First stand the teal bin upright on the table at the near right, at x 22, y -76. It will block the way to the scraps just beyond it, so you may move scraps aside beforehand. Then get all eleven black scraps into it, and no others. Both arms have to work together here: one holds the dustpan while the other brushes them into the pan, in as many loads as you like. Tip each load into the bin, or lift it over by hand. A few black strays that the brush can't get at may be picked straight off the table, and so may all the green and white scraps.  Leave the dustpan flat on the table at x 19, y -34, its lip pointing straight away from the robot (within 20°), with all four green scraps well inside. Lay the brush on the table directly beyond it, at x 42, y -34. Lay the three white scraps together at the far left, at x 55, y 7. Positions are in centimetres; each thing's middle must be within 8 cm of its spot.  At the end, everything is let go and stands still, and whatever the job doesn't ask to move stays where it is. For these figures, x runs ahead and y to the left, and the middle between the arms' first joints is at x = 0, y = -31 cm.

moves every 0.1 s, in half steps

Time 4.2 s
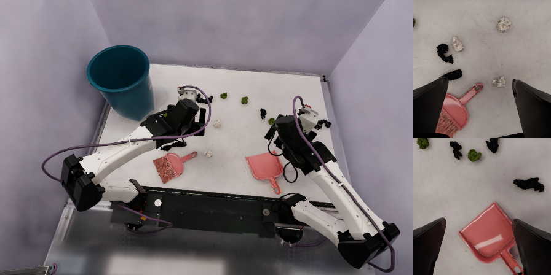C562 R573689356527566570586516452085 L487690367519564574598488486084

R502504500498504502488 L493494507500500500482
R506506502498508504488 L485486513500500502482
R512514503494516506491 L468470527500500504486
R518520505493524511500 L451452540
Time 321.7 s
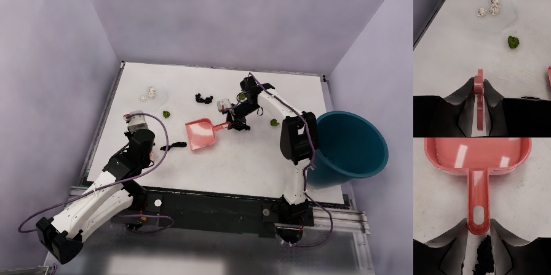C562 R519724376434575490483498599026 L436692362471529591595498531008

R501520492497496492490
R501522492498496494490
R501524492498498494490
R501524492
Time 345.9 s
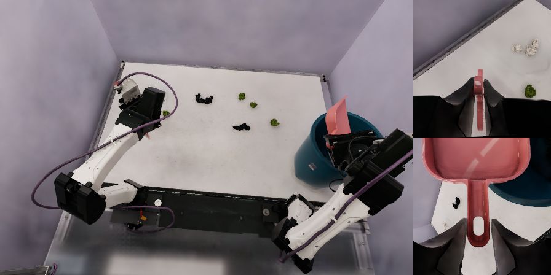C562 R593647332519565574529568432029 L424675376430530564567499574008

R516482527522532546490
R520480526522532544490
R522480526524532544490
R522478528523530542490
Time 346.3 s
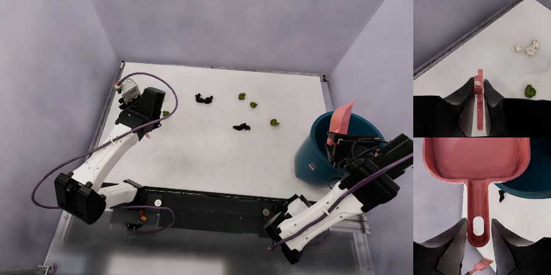C562 R594646334518562576501577436029 L424675376430530564567499574008

R524478526525530542490
R530474526525530542490
R534472527527532540490
R536470527527530540490
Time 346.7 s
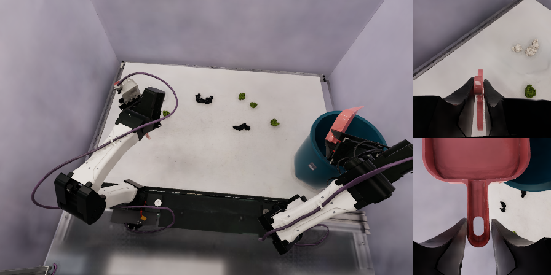C562 R596645335519559578477580445029 L424675376430530564567499574008

R536472525529530538490
R544470521531530538490
R550470518531532536490
R551470516531530536490
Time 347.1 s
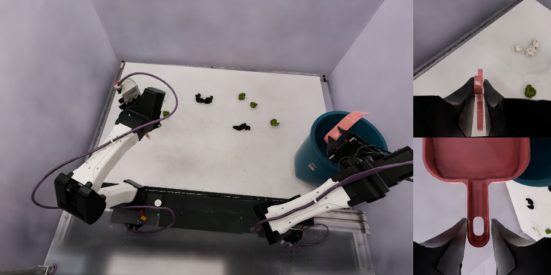C562 R600644336522553582449578463029 L424675376430530564567499574008

R545470516530524530490
R539472515526518524490
R539474513524516520490
R539474511522516518490
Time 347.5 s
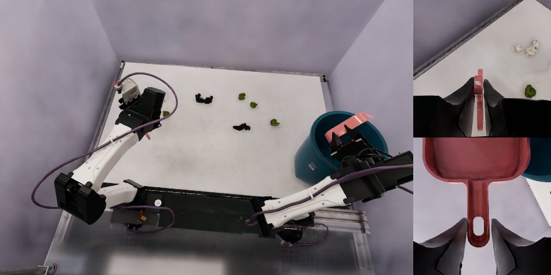C562 R603642336523548585435573477029 L424675376430530564567499574008

R543476509520516518490
R541478507519516517490
R539478507517514515490
R533482507513508509490
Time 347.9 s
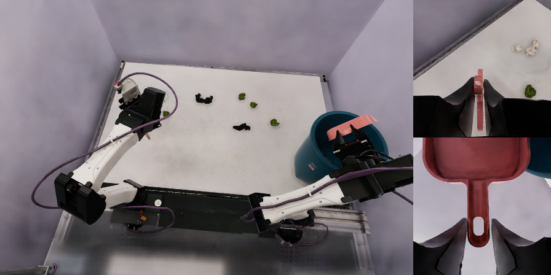C562 R606641336526544586427567488029 L424675376430530564567499574008

R529480508510504503490
R527482506508502497490
R527486506506502496490
R525486506
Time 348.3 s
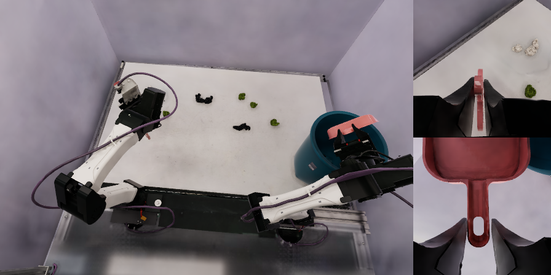C562 R607641336527543586425566490029 L424675376430530564567499574008

R525486506
R525488506
R526488504
R524490504
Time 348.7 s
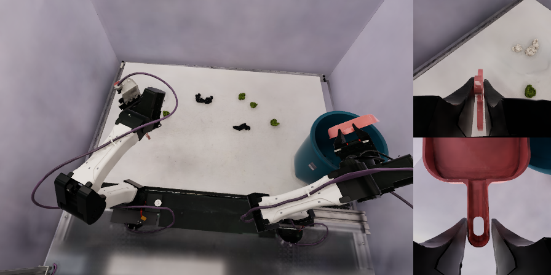C562 R607640336527542587425566492029 L424675376430530564567499574008

R524490504
R523490506
R523490506
R523490506
R524490504
R524490504
R522490504499496492490 L505500508500504500500
R518492505497494490490 L509500513500508500500
R510492505491486483490 L527502534500520500500
R502494506486480475490 L540502553502532500500
R496492506481474467490 L556504574502542502500
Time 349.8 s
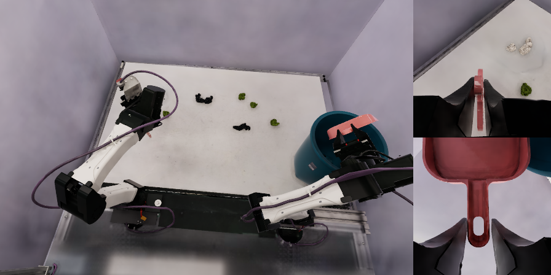C562 R606641337525543587428568486029 L427674380435530570573499568008

R492492505477470460490 L565508583500550504500
R498492502479476464490 L554510570500542502500
R500494502479478462490 L556508572500544502500
R502498502477478460490 L558504576502546502500
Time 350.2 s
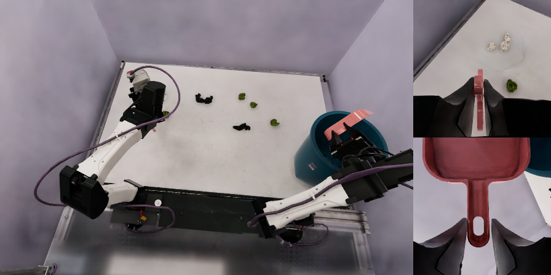C562 R601641337520547586441575472029 L435675390449531580585502553008

R506498502479482466490 L551504564502540502500
R510496501479480462490 L558502570504546502500
R514498499479480460490 L562494573506550500500
R516498501481482463490 L553488564508542499500
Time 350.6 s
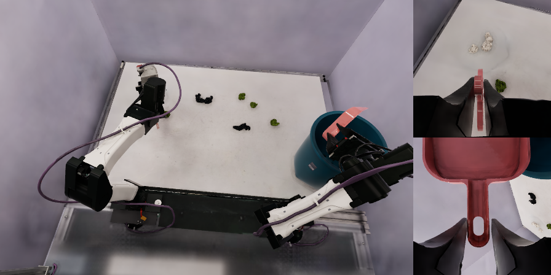C562 R597641337517552584455580459029 L442679398464533587593505536008

R516500501481480461490 L560486571508546499500
R516502499481478457490 L568478577510550499500
R518498501483480461490 L560468567514542495500
R518498501483478459490 L564468571514546495500
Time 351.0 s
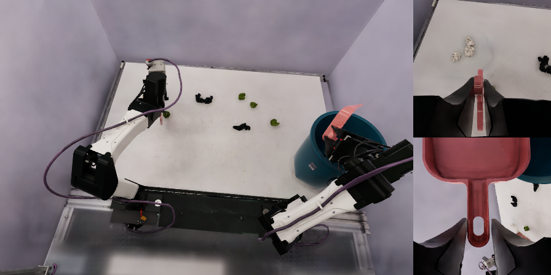C562 R595643336515556581471581450029 L450681407480535592598507518008

R518500499480476455490 L568468573514552497500
R520498500485480461490 L559466563516544497500
R520498500485478459490 L564466569516548497500
R522498500482478455490 L570468569514552497500
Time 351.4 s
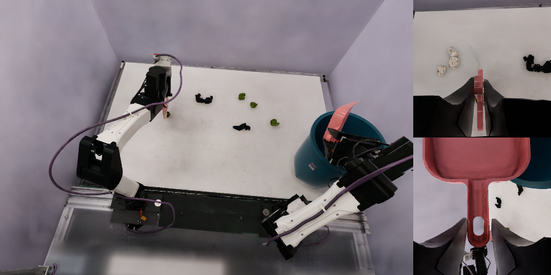C562 R593644335515559579487580442029 L457682415498536593600507500008

R520496502485480461490 L559462559516544497500
R524494502485478457490 L563464565516548497500
R530496502484480455490 L567468563516552497500
R530494504487482461490 L557462556516544497500
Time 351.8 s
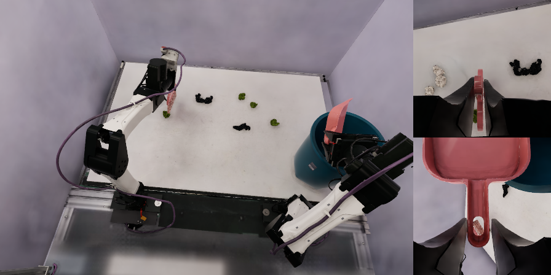C562 R591645334514562577506577436029 L465682423516536592598507481008

R531494506487478457490 L561466559516548497500
R532494503486478453490 L567468559516552497500
R532494503484472447490 L576466570516560497500
R534494503483470443490 L580472574514564499500
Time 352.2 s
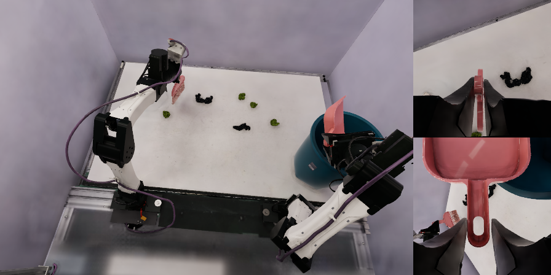C562 R590647333515565575526570434029 L474681433534534588592507461008

R536492503483470441490 L575480564512564499500
R539494505483470441490 L572484552510564499500
R541490505483470439490 L563486539508558499500
R543488507485470439490 L557488532508554499500
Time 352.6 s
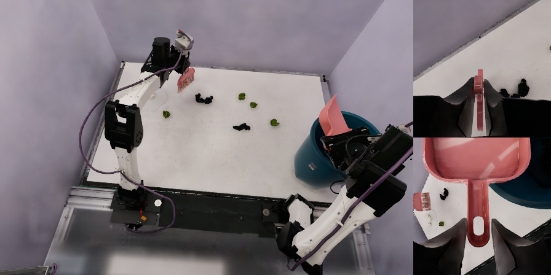C562 R590648331516567573548559435029 L483680443553532579581509442008

R547484510487472439490 L550488524506550500500
R549482514487472439490 L546490522506548500500
R549480516489472437490 L542494521504544500500
R552476520489472437490 L540498519504542500500
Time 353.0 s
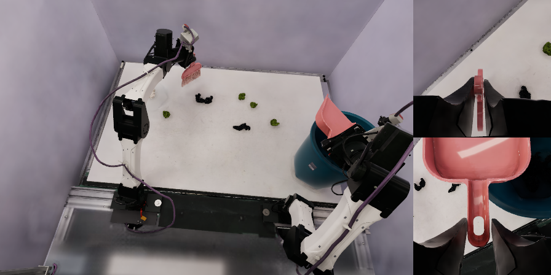C562 R591650330520569570572538442029 L491679449568530567568511427008

R554472522491472437490 L531510512502538498500
R554468524493472436490 L525520506502534498500
R546468528495470440490 L514534495502526496500
R535472531498466444490 L507538489502520494500
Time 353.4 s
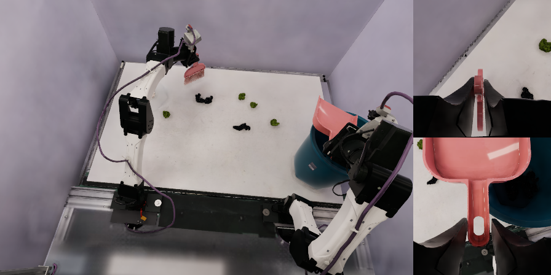C562 R593651329523569569587518454029 L494684452574531559559511420008

R511476537502460454490 L505536486502514494500
R491482543505458461490 L505528486505512492500
R470492547506452471490 L505506488507510491500
R456500548504452480490 L509488485509508491500
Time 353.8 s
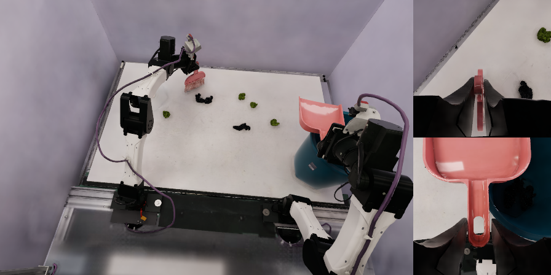C562 R587651330514567573597507475029 L494694450576533556557507419008

R452502552505456486490 L507482483507506493500
R444502555507456487490 L506488477504504494500
R440504557509456491490 L506488479500504494500
R437504559509456493490 L506488479500504494500
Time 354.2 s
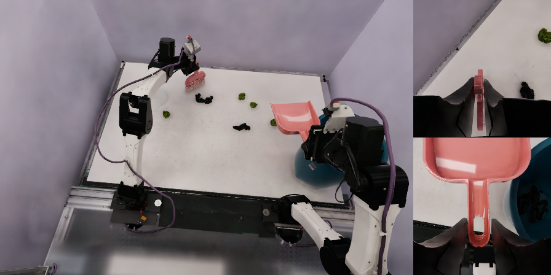C562 R574656331493569572600503506029 L494694450576531557557509419008

R433510560512460495490 L507488481498504496500
R426516558514458495490 L507488481498504496500
R436514555514466497490 L505488482498504496500
R442520553516472499490 L505488482498504496500
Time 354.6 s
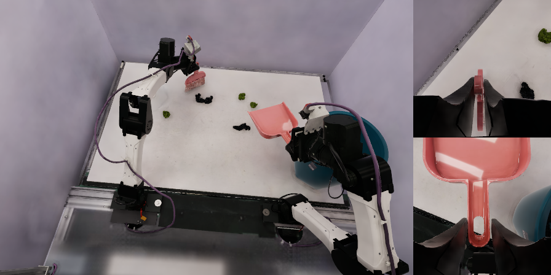C562 R563663333479571568596503527029 L494694450576530557557509419008

R440522551520474500490 L505488482498504496500
R428534550520470500490 L505488482498504496500
R444516547518478501490 L505488482498504496500
R446512552520482502490 L505486482498504496500
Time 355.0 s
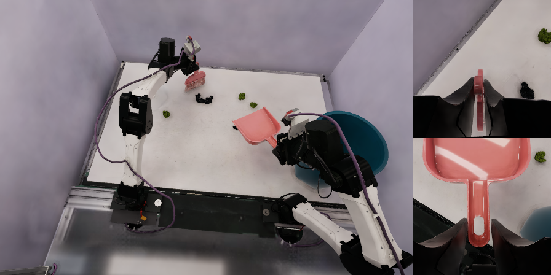C562 R555671333469571564591503540029 L494694450576530557557509419008

R442516555520482504490 L505486482498504496500
R430534554520478504490 L505486482498504496500
R442522549518482503490 L505486482498504496500
R445520559518486505490 L507486481498504496500
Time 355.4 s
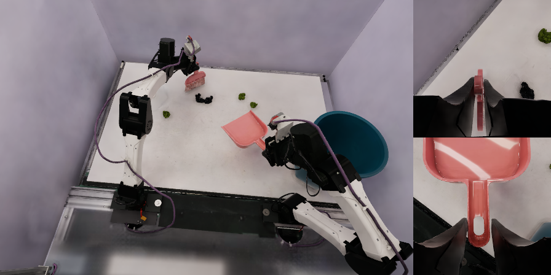C562 R547680335463570561587503549029 L494694450576530557557509419008

R445520569520488504490 L505488482498504496500
R442534573518488505490 L505488486
R444546577516490503490 L505488488
R449542586516496503490 L505486490
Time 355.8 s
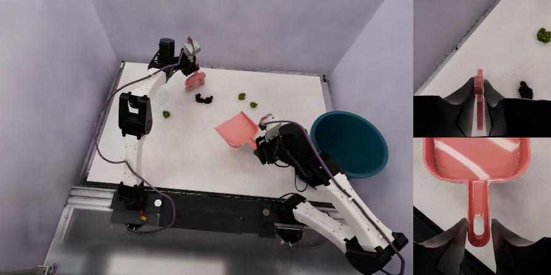C562 R541689340460570560585503553029 L494694449576531557557509419008

R453536592518498505490 L505488490
R454536596520502504490 L505488490
R458538598520502504490 L505486490
R460536598521504506490 L505486490
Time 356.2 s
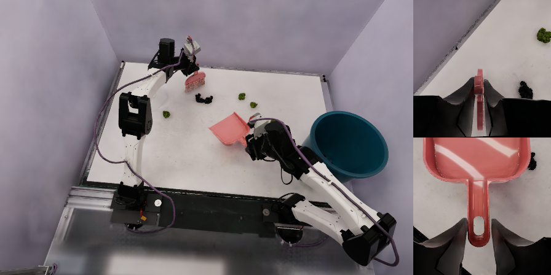C562 R537700346461571558585503553029 L494694449576531557557509419008

R464536601521506506490 L505488490
R464538603520506504490 L505488490
R466538603520508504490 L505486490
R464536607520508504490 L505486490
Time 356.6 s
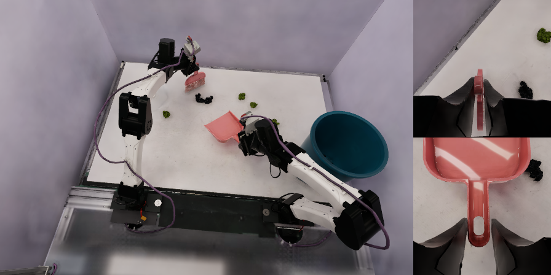C562 R532710355461571559585503552029 L494694449576531557557509419008

R467534609518510503490 L505486490
R472520601518510503490 L505488490
R470506607516510501490 L505488490
R467488617514510499490 L503488490
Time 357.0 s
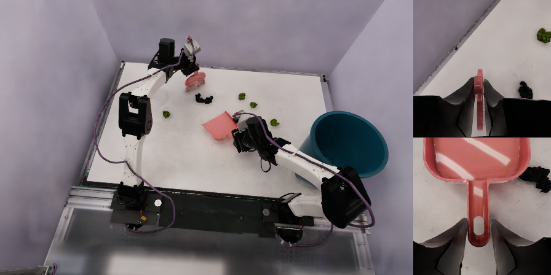C562 R528721364464574557586503551029 L494694449576531557557509419008

R461472634512512499490 L505488490
R457462640510512497490 L505488490
R466478621506512496490 L505488490
R478498596499512492490 L505488490
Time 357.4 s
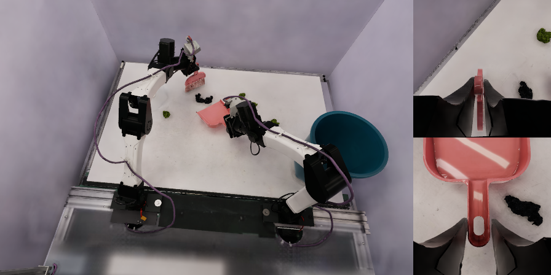C562 R521719379466574558587502549029 L494694449576531557558509419008

R493510565499510492490 L505488490
R502524546497510492490 L505488490
R505524540502508494490 L503488492
R502522544504508496490 L503488492
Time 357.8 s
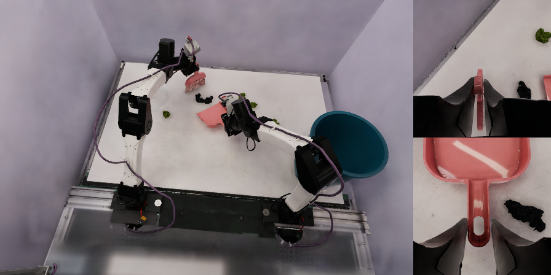C562 R521725381469578554588501548029 L494694449576531557557508419008

R500512546506508498490 L504488494
R500506546508508499490 L506488494
R498500548510508501490 L506488494
R498504548510508499490 L504488494
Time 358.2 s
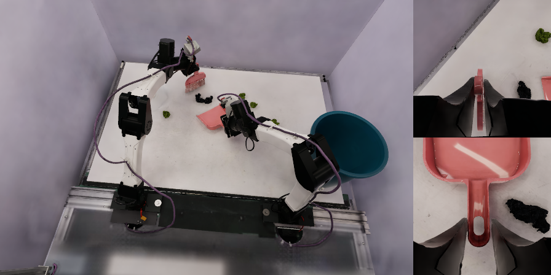C562 R521728381470580553588501548029 L494694449576531557557508419008

R498508548510508499490 L504488494
R500510546510508499490 L504488494
R499512542508508499490 L506488494
R501510540508508499490 L504488494
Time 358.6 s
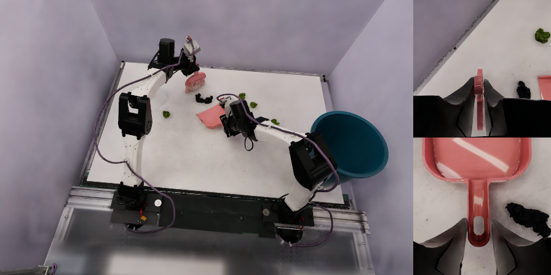C562 R520729382470579553588501548029 L494694448577531557557507418008

R503508538508506499490 L504488494
R503506536506506500490 L504488494
R503504534506506498490 L504488496
R503504534506506498490 L504488496
R505504534506506498490 L502488496
R503504534506506500490 L502488496
R503504534506506500490 L502488496
R503504534506506500490 L504488496
R503504534506506498490 L502488496
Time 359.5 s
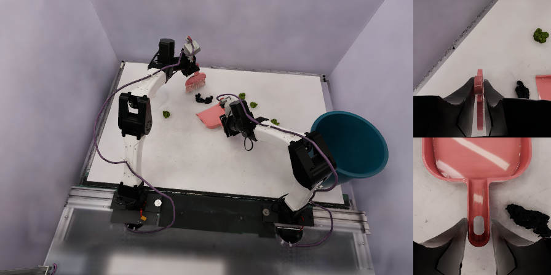C562 R520729383470579554588501547029 L494694448577531556557507418008

R505504536506506498490 L502488498
R505502532506506500490 L502488498
R504498528506506500490 L502488498
R502498526506506500490 L502488500
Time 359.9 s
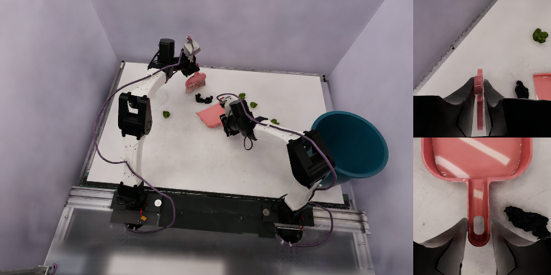C562 R521730384471579554588501547029 L494694448577531556557507418008

R502498526506506500490 L502488500
R502498526506504500490 L502488500
R502496526506504500490 L502488498
R502496524506504500490 L502488500
R502496526506504500490 L502488500
R500496524506504500490 L502488500
R500496524506504500490 L502488500
R502498524506504500490 L502488500
R502498524506504500490 L500488500
R502498526506504500490 L504484496
R500500524506504500490 L507482489504502498500
R500504526506504500490 L516486473
R500508524506504500490 L521490460502502496500
R502508524506504500490 L532490449
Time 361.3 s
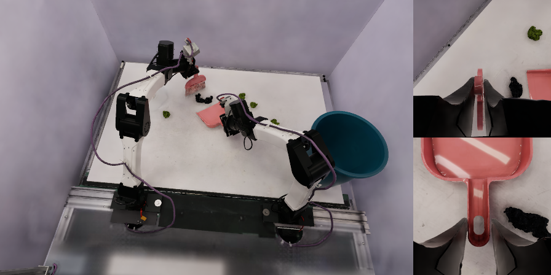C562 R520730384471579554588501547029 L494694443577531555557505418008

R502508524506504500490 L544492442502502496500
R504508522506504498490 L549492440502502496500
R504506520506504498490 L548490442502498496500
R504506520506504498490 L542490450502496496500
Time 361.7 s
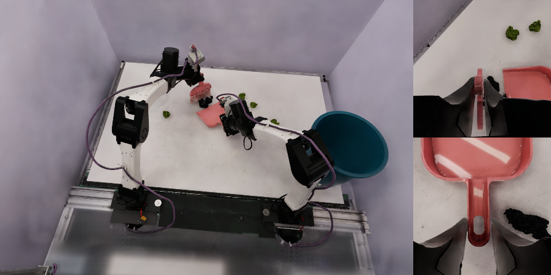C562 R520731384471579554588501547029 L501694431580532551554501416008

R504506520506504498490 L537492455502494496500
R504506520504504498490 L531492463504494496500
R504506520504504498490 L528490470504494496500
R504506520504504498490 L524488478506494496500
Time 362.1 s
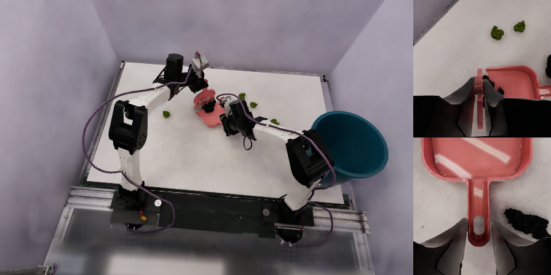C562 R520731384471579554588500547029 L505694423580532551554498416008

R504506520504504498490 L523486484506494496500
R504506520504504498490 L519480490508494495500
R503504518504504500490 L519474492510496495500
R503498516506504500490 L521466488509498493500
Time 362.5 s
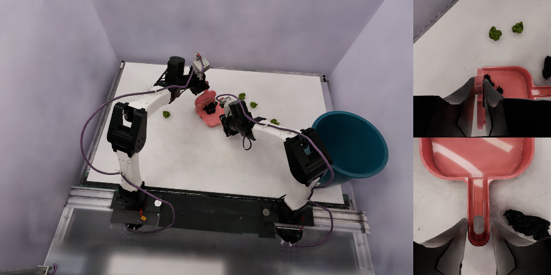C562 R521733385472579554589500546029 L506693421579531553556499417008

R501492516506504500490 L523462484509500493500
R501490514506502500490 L526464480507500493500
R501490514506502502490 L528468478506500494500
R499490512 L529474482502500494500
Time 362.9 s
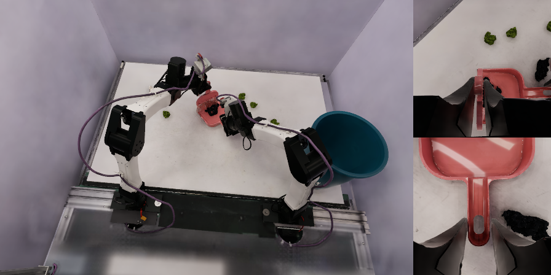C562 R521733385473579555589499545029 L508689417580529553555499417008

R499490510 L517476493500498496500
R497486510 L503476516496498498500
R497484508506500502490 L496474528492502499500
R498466506510500505490 L490450549
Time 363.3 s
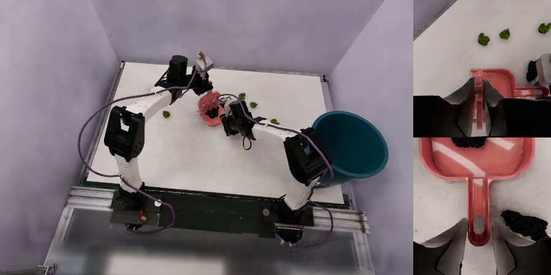C562 R521733386473579555589499545029 L510688415580531551555495416008

R500450504515500507490 L487444565498504500500
R502432500523500512490 L470468581
R504418496532498518490 L461494585495500508500
R504422496540498523490 L479516566495506510500
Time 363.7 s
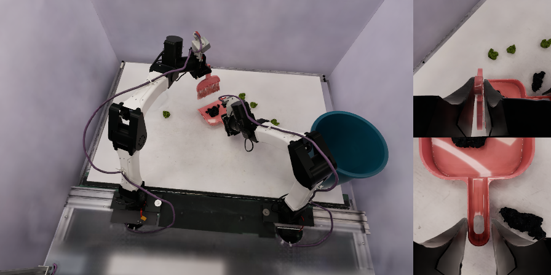C562 R522728385471575559589499545029 L507672426581527551554496416008

R500434502544498525490 L504526546499510510500
R495452508542498525490 L541532509501518510500
R491460513540498523490 L567534485503522508500
R489454515538498523490 L572530478504522506500
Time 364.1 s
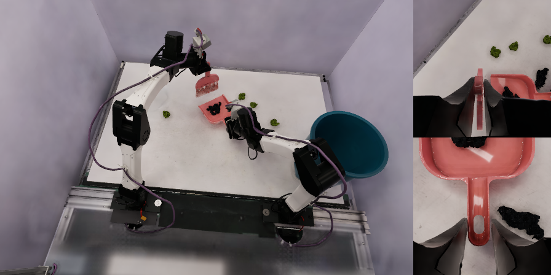C562 R523727384466564568589500545029 L509674427583531547550496414008

R487446517538498523490 L590526469506526504500
R487444517538498523490 L594526468506526504500
R487444517538498523490 L592526471508524503500
R489446515534498519490 L571526482506518504500
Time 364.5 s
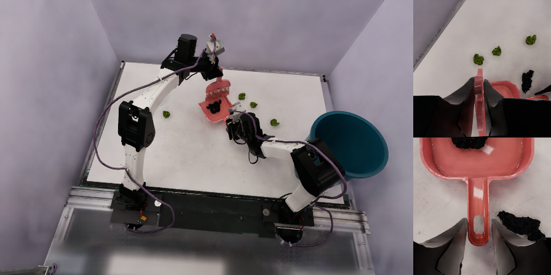C562 R522726385462555574589501545029 L521674419588530537540498408008

R487444515532498518490 L571530480506518504500
R487446517530498518490 L575532480504518502500
R489450515529498516490 L584536475504520504500
R491454513525498514490 L575538480502518504500
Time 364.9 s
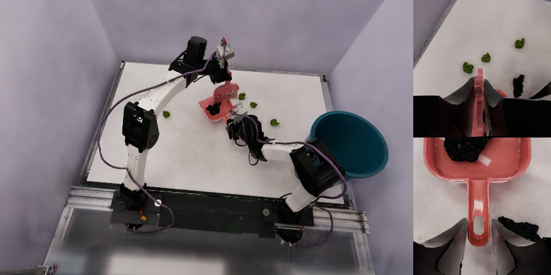C562 R522723386460548578589502545029 L531673413591529531532500405008

R491458511521498512490 L578542476504518504500
R491462509519498511490 L578546474502520504500
R493466507517498509490 L578546474502520502500
R498468496513500507490 L578560474502520502500
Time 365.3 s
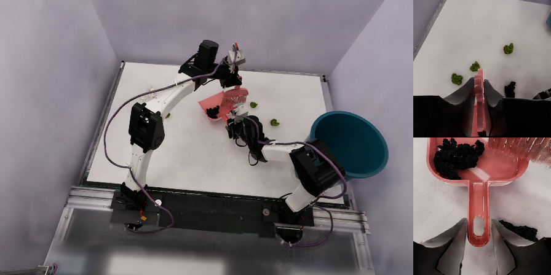C562 R521722387459545579589502545029 L539674408593529524525501403008

R503472486508502505490 L570574472502520500500
R515470463504508504490 L547582484502514498500
R524466444500514502490 L530590496502508498500
R532458427496518500490 L516586501
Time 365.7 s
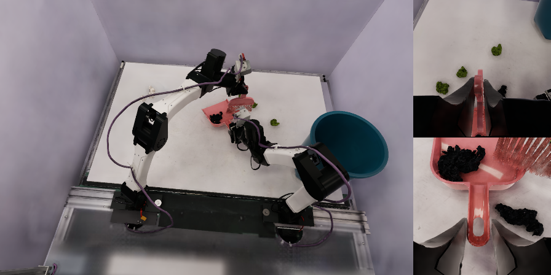C562 R525725381464551578591502541029 L547682402595529516516500401008

R534448423496520500490 L508572505500498502500
R528454448500518502490 L509546507
R538472443496520498490 L506542502498496504500
R543490436490524495490 L504544498496496504500
